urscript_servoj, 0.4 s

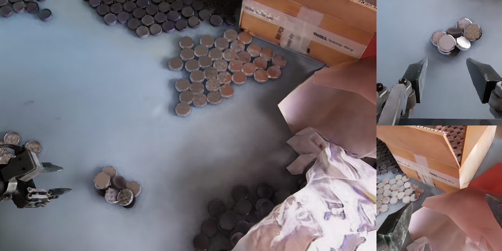R joints -39 -7 1 119 100 -23 12, 541 -321 294, 78 25 -57, 28 -96 -3, 88. L joints 107 -31 -67 -123 -24 32 56, 312 296 123, 35 -50 -79, -82 -57 1, 48. Camera 102 13 977, 39 5 -92, 13 -99 0
servoj([-0.6885, -0.1144, 0.0246, 2.0774, 1.7480, -0.4048, 0.2096]) # right
rq_move(0) # right
servoj([1.8752, -0.5404, -1.1647, -2.1468, -0.4181, 0.5529, 0.9847]) # left
rq_move(118) # left

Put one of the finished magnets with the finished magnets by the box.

servoj([1.7834, 0.0894, -0.8858, -2.0242, -0.6085, 0.3021, 0.9109]) # left
rq_move(120) # left
